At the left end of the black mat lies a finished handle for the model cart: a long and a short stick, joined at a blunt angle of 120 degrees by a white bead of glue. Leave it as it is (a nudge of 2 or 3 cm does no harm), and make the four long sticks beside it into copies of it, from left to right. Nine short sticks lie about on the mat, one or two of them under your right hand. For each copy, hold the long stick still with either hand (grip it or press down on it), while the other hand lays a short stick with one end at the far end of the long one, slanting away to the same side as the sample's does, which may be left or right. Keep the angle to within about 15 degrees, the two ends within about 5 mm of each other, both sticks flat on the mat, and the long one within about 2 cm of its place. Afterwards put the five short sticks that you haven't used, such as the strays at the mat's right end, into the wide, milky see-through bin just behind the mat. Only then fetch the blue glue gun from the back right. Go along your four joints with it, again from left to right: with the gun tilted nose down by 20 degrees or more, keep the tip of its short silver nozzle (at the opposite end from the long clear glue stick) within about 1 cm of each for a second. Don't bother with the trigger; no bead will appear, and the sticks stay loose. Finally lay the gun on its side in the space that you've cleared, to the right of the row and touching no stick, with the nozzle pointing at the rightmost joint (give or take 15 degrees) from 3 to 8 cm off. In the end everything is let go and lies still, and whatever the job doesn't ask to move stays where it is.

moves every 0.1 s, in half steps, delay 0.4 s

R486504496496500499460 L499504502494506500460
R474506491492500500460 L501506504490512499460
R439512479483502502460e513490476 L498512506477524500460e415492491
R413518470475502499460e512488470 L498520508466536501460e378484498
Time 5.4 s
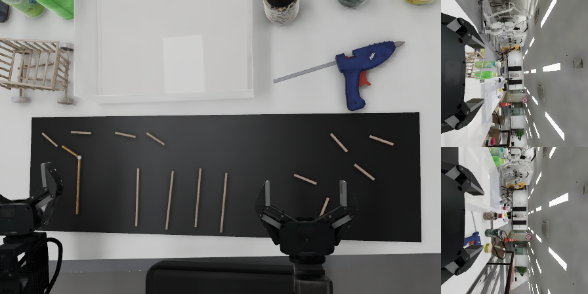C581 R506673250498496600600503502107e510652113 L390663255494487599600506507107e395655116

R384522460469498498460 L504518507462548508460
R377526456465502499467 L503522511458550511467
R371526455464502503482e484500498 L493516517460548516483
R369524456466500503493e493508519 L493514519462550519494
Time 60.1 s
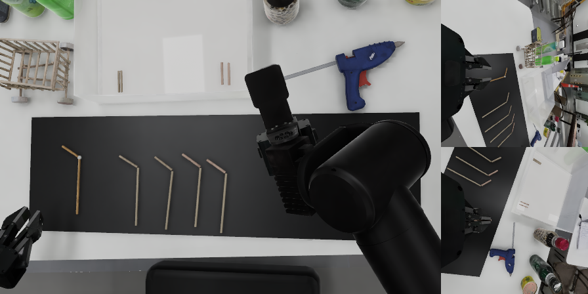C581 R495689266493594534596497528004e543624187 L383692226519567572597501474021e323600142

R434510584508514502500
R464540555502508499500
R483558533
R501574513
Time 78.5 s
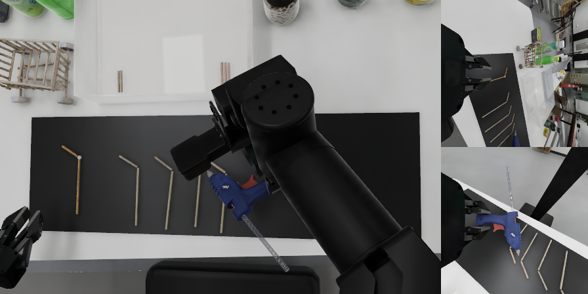C581 R492694242510585448450550571033e523605206 L383692226519567572597501474021e323600142

R501512496
R501504498e489498503
R501502498e491494504
hold
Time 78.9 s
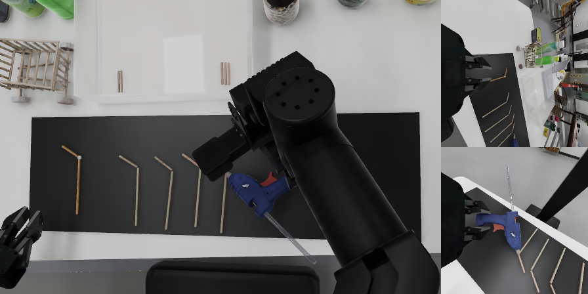C581 R500698244515585449445550567033e521608205 L383692226519567572597501474021e323600142

hold
hold
hold
hold
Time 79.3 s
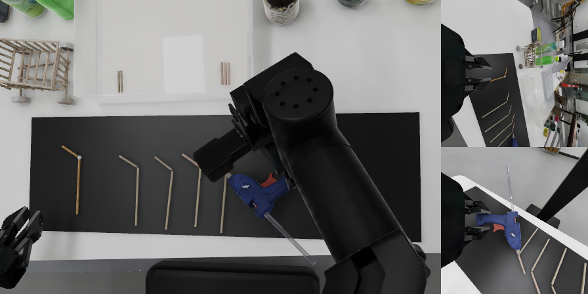C581 R500699244515585449445550567033e520608206 L383692226519567572597501474021e323600142

hold
hold
hold
hold
R502490501499498502490
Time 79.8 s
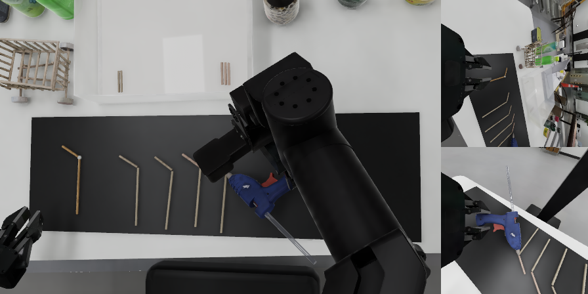C581 R500699244515585449445550567033e520608206 L383692226519567572597501474021e323600142

R504480501501498502490
R518482501509496511490
R529488500518492519490
R549504495523488529490
R556520492527484538490
R561536490525486538490
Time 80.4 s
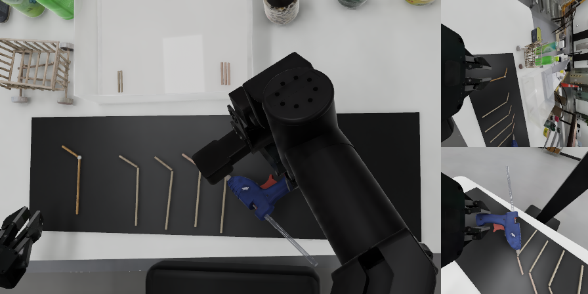C581 R500697243514586450443548567033e524606205 L383692226519567572597501474021e323600142

R555546488523488537490
R542552489514492526490
R534554490508496517490
R514542495504498507490
